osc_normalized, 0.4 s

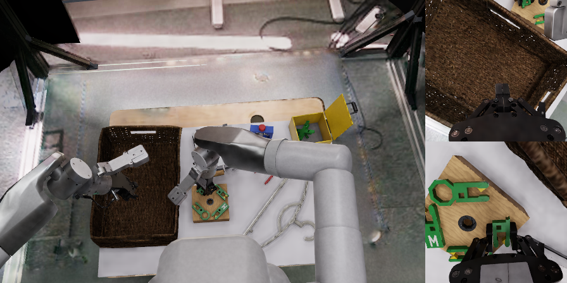R 380 25 51, -11 13 -99, 75 66 0, 21. L 353 213 216, 21 -37 -91, -87 -50 0, 0. Camera 14 -5 1238, 41 -1 -91, -7 -100 -2

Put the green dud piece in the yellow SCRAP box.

[0.044, -0.088, 0.207, 0.012, 0.005, -0.074, 1.00, 0.000, 0.000, 0.000, 0.000, 0.000, 0.000, 1.00]
